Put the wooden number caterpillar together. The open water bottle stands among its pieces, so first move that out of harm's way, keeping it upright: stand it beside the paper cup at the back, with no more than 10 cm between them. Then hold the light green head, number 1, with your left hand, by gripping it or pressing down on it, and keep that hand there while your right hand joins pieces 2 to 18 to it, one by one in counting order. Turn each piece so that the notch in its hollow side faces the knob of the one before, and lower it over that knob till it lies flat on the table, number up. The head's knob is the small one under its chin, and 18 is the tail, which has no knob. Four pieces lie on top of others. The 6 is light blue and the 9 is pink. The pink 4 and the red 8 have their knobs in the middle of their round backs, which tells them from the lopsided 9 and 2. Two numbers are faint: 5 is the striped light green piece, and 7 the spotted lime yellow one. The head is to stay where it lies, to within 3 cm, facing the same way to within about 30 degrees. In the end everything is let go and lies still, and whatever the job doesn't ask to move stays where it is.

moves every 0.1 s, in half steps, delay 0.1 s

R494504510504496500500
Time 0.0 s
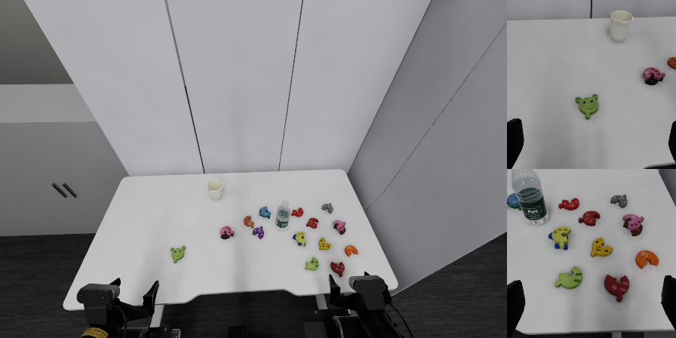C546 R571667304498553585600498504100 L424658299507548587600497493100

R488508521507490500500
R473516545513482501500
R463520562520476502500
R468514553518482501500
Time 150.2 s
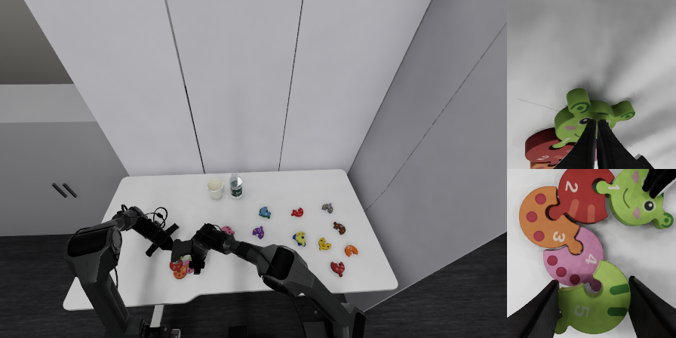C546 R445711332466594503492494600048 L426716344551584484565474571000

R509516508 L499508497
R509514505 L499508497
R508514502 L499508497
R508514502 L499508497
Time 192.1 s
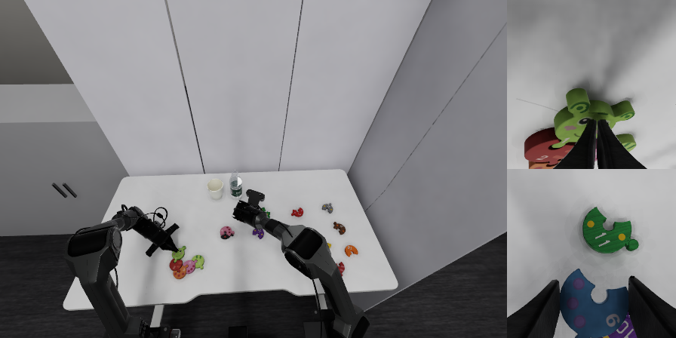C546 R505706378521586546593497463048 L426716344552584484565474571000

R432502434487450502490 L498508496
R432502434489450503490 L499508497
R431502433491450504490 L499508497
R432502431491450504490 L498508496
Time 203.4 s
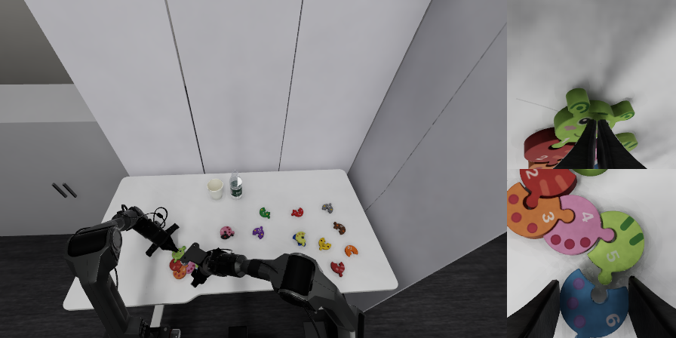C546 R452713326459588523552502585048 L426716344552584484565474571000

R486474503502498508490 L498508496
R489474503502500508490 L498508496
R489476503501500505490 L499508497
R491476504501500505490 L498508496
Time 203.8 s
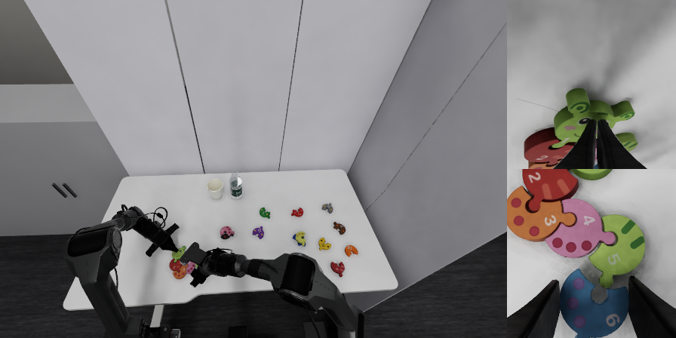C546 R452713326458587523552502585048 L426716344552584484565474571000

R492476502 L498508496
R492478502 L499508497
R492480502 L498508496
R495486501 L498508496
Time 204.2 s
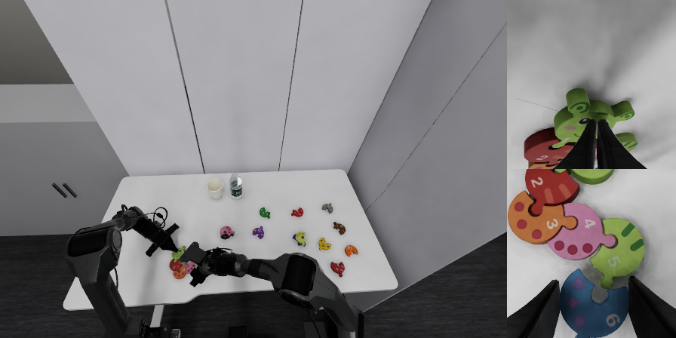C546 R451711326456587524552503585048 L426716344552584484565474571000

R497494501 L498508496
L499508497
L498508496
L498508496
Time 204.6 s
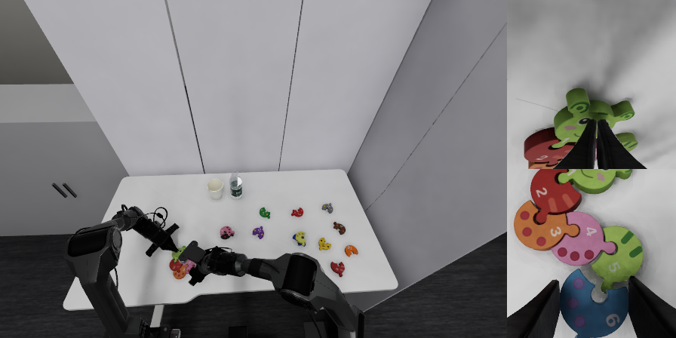C546 R451710326455586524552503585048 L426716344552584484565474571000

L499508497
R503502502500496500490 L499508497
R504502505500492500490 L498508496
R505504508500490500490 L498508496
R507508509500490500490 L498508496
R503510507500492500490 L498508496
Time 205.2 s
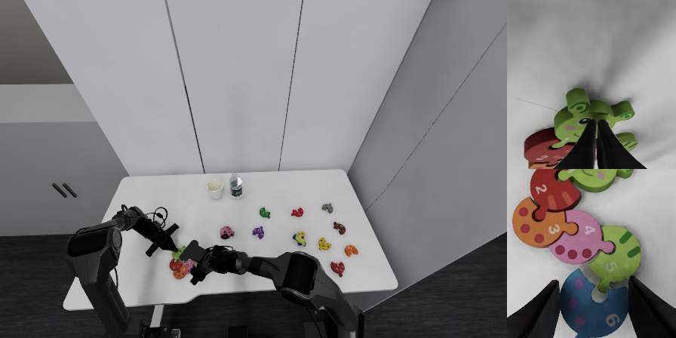C546 R451710327455587522549503587048 L426716344552584484565474571000

R502514504 L499508497
R502512501 L498508496
R502512501 L498508496
R502514501 L498508496
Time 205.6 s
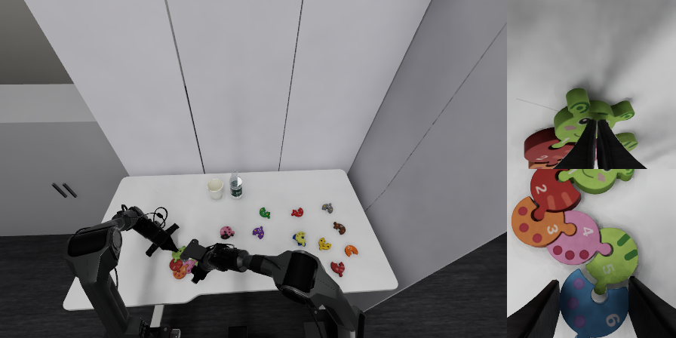C546 R451710328454586521546503589048 L426716344552584484565474571000

R503514499 L498508496
R503514499 L499508497
R503514499 L498508496
R503512499 L498508496
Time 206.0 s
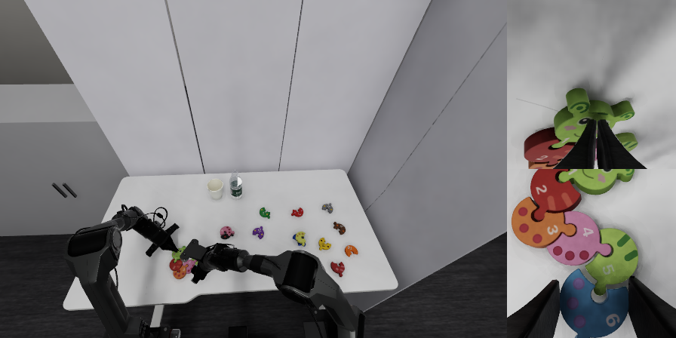C546 R451710328454586521546503589048 L426716344552584484565474571000

R503510499 L499508497
R502508501 L498508496
R502504501 L498508496
L499508497
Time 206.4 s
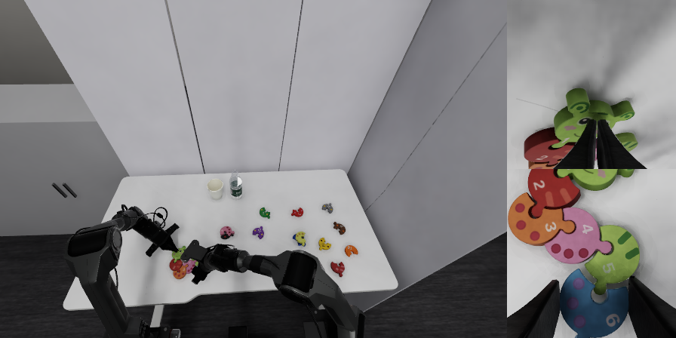C546 R451711327454586521546503589048 L426716344552584484565474571000

L498508496
L498508496
L498508496
R499500502 L499508497
R499502502 L498508496
R500504500 L498508496
R500508500 L498508496
R500512500 L498508496
R500512500 L499508497
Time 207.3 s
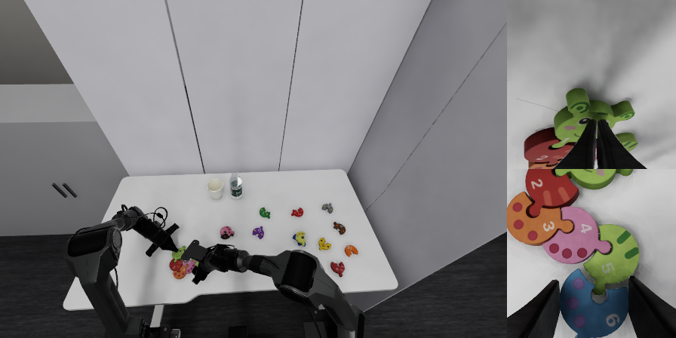C546 R452712328454586521546503589048 L426716344552584484565474571000

R500510500 L498508496
R500506500 L498508496
R500506500 L498508496
R500508500 L498508496
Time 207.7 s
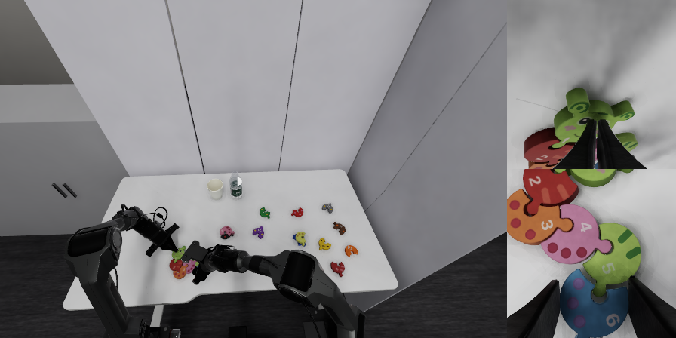C546 R451713328454586521546503589048 L426716344552584484565474571000

R502508501 L498508496
R503510499 L498508496
R503510499 L498508496
R500508500 L498508496
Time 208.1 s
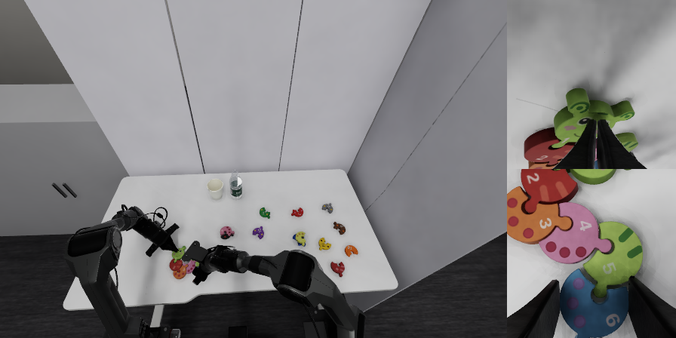C546 R452714328454586521546503589048 L426716344552584484565474571000

R500506500 L498508496
L498508496
L499508497
L498508496
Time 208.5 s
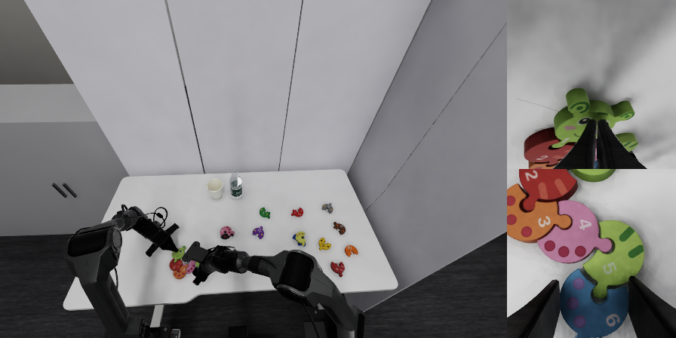C546 R452715328454586521546503589048 L426716344552584484565474571000

L498508496
L498508496
L498508496
R500504500502500504490 L498508496
R502508501506500506490 L498508496
R500506500508500507490 L498508496
R499502497508498507490 L498508496
R503502495505498503514 L498508496
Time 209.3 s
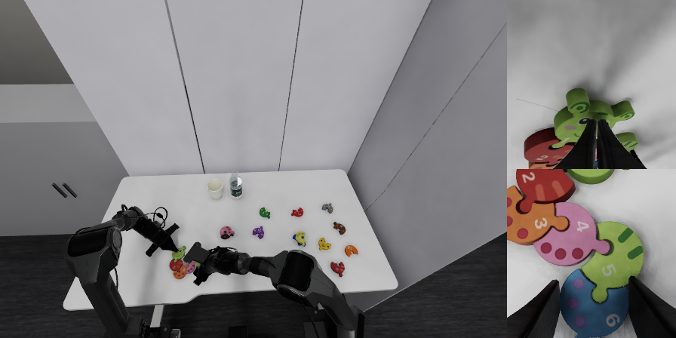C546 R451716328451584523546503589048 L426716344552584484565474571000

R504502493503498499508 L498508496
R502500492 L499508497
R499496495 L498508496
R498494496 L498508496
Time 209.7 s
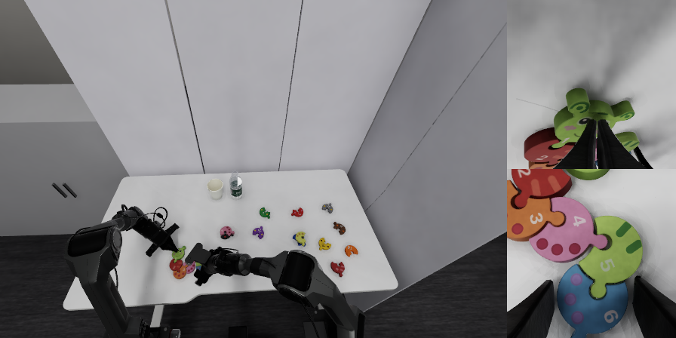C546 R452717329451583524546502589057 L426716344552584484565474571000

R498496496 L498508496
R498496496 L498508496
R499488497502500501500 L498508496
R499480497 L498508496
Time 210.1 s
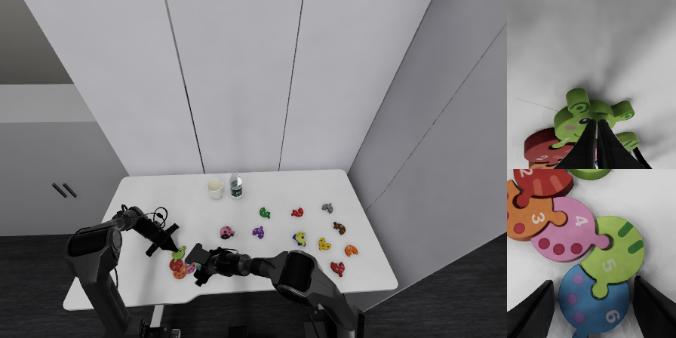C546 R452717328451583524546501589056 L426716344552584484565474571000

R500466500503500507500 L498508496
R502458501503500507500 L498508496
R524460507500506504520 L498508496
R545464515496514500520 L499508497
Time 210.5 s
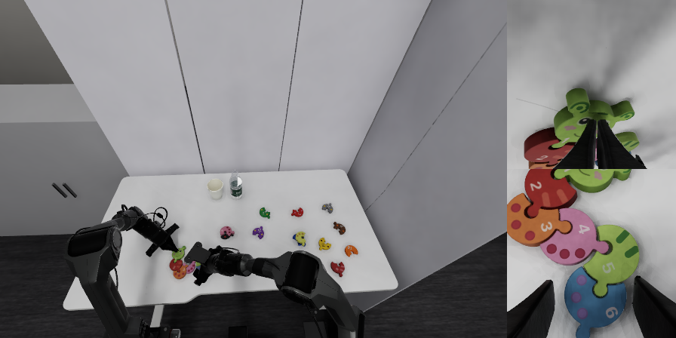C546 R452712328448582525546501589061 L426716344552584484565474571000

R569476520491522495511 L498508496
R585484530487528490500 L498508496
R590490533488530488500 L498508496
R592496534487532487500 L498508496
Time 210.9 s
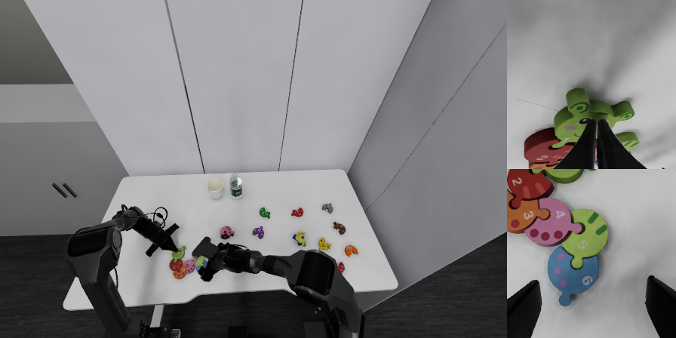C546 R460707329452583527553503585076 L426716344552584484565474571000

R593500532487532487500 L499508497
R591502531487532487500 L498508496
R592504529488532488500 L498508496
R592504529488534488500 L498508496
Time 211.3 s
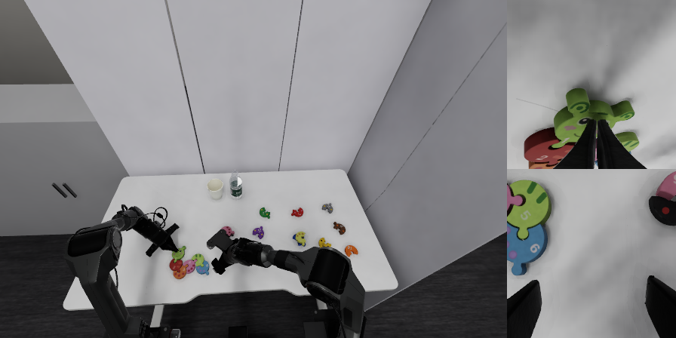C546 R474706334462588528567505574076 L426716344552584484565474571000

R586504528488532488500 L498508496
R588504529488534488500 L499508497
R590504528488536488500 L498508496
R583504524490532489500 L498508496
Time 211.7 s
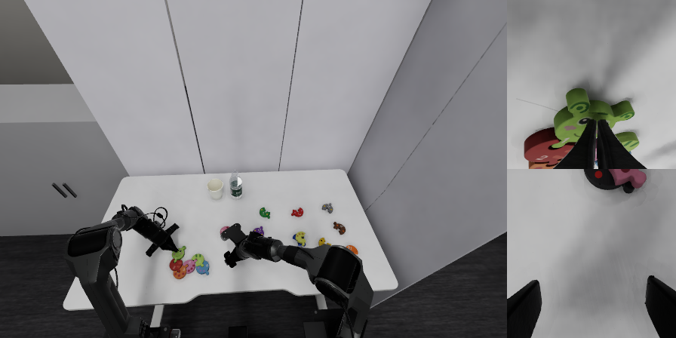C546 R488707339473592529580505559076 L426716344552584484565474571000

R586502524490534489500 L498508496
R588502525490536489500 L498508496
R580502522490532489500 L499508497
R582504523490534489500 L499508497
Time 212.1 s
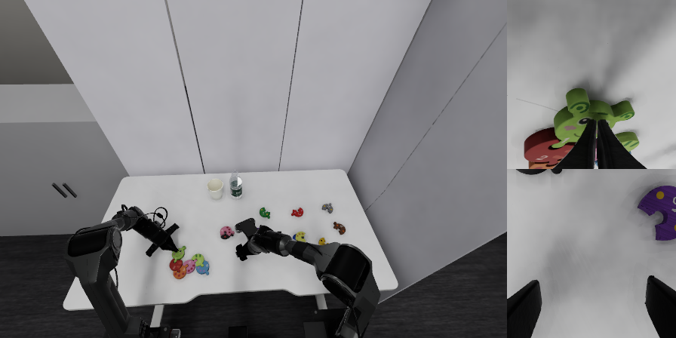C546 R501706343483594528590503543076 L426716344552584484565474571000

R587504522490536489500 L498508496
R578504518491532492500 L498508496
R579502519491536492500 L498508496
R585502521490538489500 L498508496
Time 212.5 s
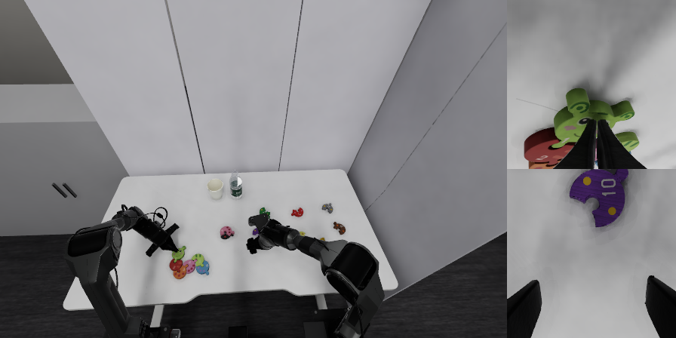C546 R513707347492596526596500526076 L426716344552584484565474571000

R572502515491534492500 L499508497
R576502517492534490500 L498508496
R581500520491538492500 L498508496
R569500518492532493500 L498508496
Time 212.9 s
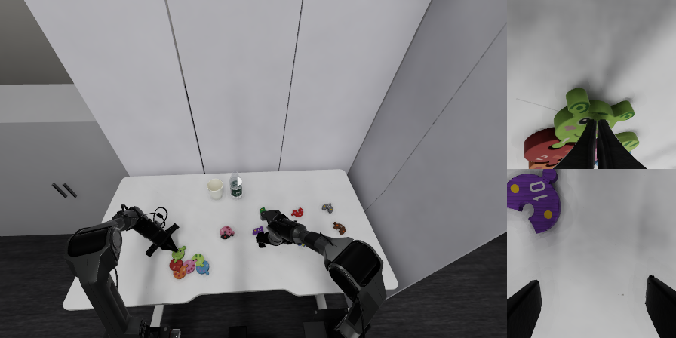C546 R524707350501597523600497508076 L426716344552584484565474571000

R572500520492536493500 L498508496
R574498521492538493500 L498508496
R563498519494532494500 L498508496
R560502517492530493500 L498508496
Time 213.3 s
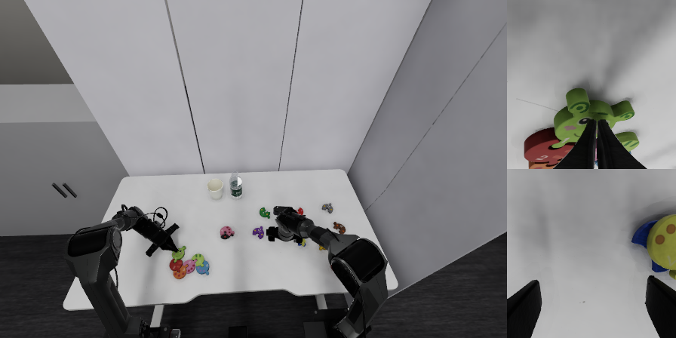C546 R535707353508598519599495489076 L426716344552584484565474571000

R554506516492528493500 L498508496
R552508515492526493500 L498508496
R547508514494524494500 L498508496
R534506509496516495500 L498508496
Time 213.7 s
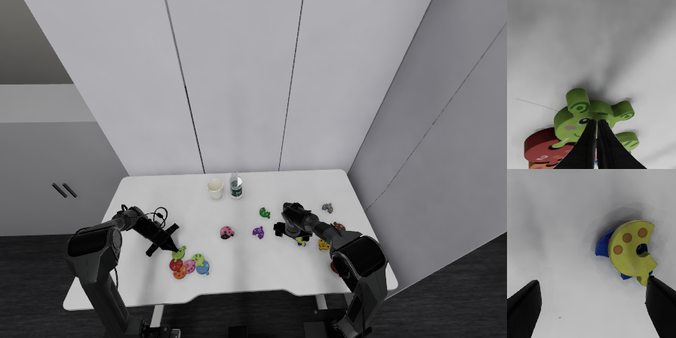C546 R542707355512598516597492476076 L426716344552584484565474571000

R528504507495514497500 L498508496
R525504508495512497500 L498508496
R526506506495512497500 L498508496
R525506505495512497500 L498508496
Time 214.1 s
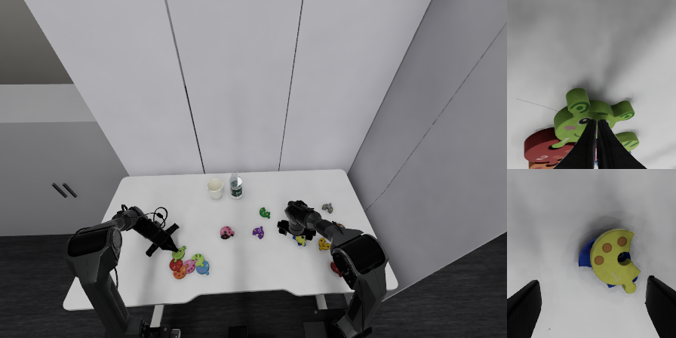C546 R547707357515598513594490469076 L426716344552584484565474571000

R525506505495512497500 L498508496
R525506505495512497500 L498508496
R520504505495510497500 L498508496
R514504504500530500500 L498508496
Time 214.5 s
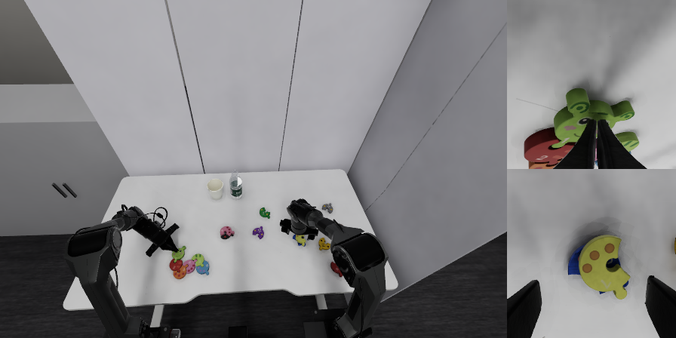C546 R549707357516598511593489464076 L426716344552584484565474571000

R511504502505550503500 L498508496
R509504501512582507500 L498508496
R509504501514602511500 L498508496
R507504500518616513500 L498508496
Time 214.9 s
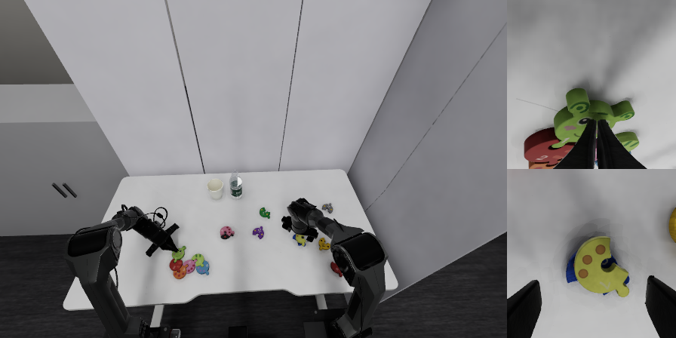C546 R550707358517598511583492445076 L426716344552584484565474571000

R504504500517620515500 L498508496
R503506499515606514500 L498508496
R502504501513590513500 L498508496
R502504501509556508500 L498508496
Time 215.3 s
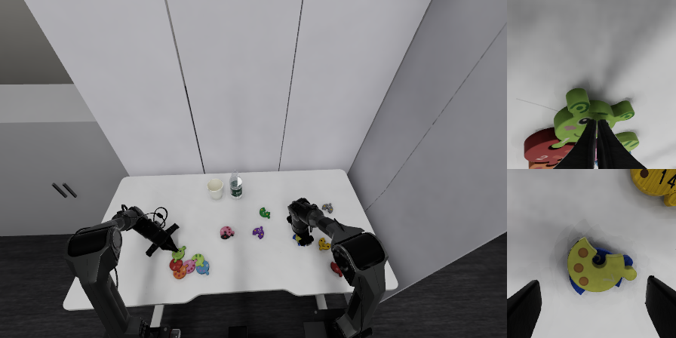C546 R551707357518598511529505404076 L426716344552584484565474571000

R502504501504530505500 L498508496
R502504501501512503500 L498508496
R502504501499506502500 L498508496
R502504501 L498508496
